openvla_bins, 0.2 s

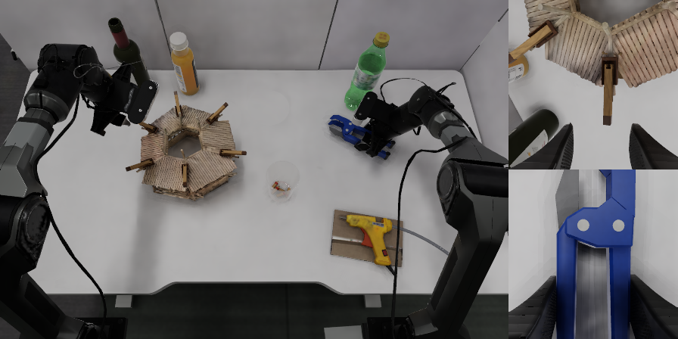R 274 -79 959, -34 22 91, 48 -79 37, 47. L -259 -120 796, 7 18 98, -39 91 -13, 40. Camera 859, 0 -42 -91

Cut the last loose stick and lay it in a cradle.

128 128 128 128 128 128 120 128 128 128 128 128 128 103
